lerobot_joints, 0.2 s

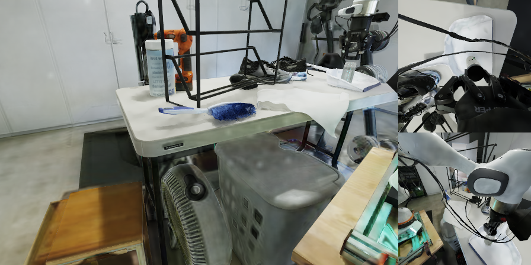R joints -47 25 -11 -92 5 117 -137, 563 373 128, 0 -1 -100, -23 -97 1, 49. Camera -636 51 253, 59 68 -43, 75 -66 -1
{"j1.pos": -47.4, "j2.pos": 25.2, "j3.pos": -10.6, "j4.pos": -92.0, "j5.pos": 5.2, "j6.pos": 116.6, "j7.pos": -136.9, "grip.pos": 56}

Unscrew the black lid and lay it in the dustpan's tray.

{"j1.pos": -47.7, "j2.pos": 24.6, "j3.pos": -10.1, "j4.pos": -92.1, "j5.pos": 5.5, "j6.pos": 116.2, "j7.pos": -137.4, "grip.pos": 11}
